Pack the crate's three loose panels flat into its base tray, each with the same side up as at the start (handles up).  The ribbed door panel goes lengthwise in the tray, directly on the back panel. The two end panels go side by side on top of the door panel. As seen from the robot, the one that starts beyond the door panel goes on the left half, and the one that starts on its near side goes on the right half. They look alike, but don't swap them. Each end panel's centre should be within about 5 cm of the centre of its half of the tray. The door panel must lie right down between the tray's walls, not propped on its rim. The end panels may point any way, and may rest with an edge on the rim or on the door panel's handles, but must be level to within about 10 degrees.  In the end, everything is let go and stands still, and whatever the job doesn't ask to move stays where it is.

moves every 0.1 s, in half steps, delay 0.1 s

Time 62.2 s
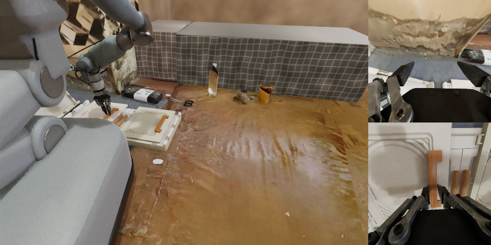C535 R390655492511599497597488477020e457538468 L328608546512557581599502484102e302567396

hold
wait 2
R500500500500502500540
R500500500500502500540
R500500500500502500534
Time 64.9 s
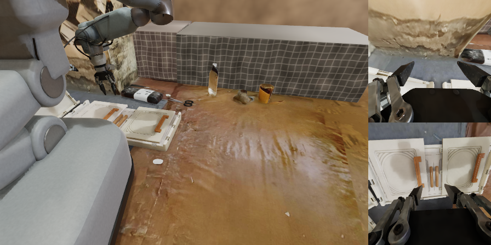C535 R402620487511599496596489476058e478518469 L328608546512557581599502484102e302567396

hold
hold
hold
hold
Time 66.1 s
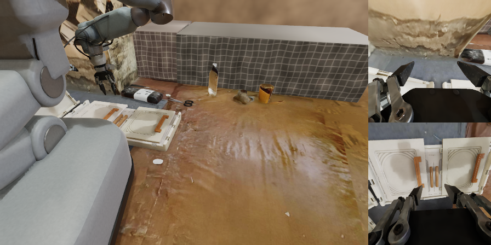C535 R402620486511599496596489476058e478517469 L328608546512557581599502484102e302567396

done
